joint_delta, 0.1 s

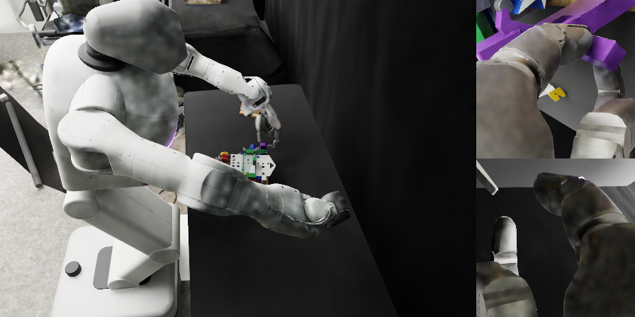R joints 101 -29 -56 49 -38 -11 22, 610 -195 136, 5 53 -84, -100 9 -1, 26, tips -46 -78 197, -43 -110 197, -24 -78 97, -5 -82 91, 16 -87 80. L joints 54 -33 31 63 -87 29 -1, 480 134 89, -34 -56 -75, 90 4 -43, 9, tips -40 86 192, -41 103 193, -25 77 99, -5 79 94, 14 83 85. Camera 259 -829 1058, 8 68 -73, 99 -12 0

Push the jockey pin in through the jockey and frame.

R484505500478501502508502t500500500i500500500l500500500 L500500500500500500500491t500499500i500500500
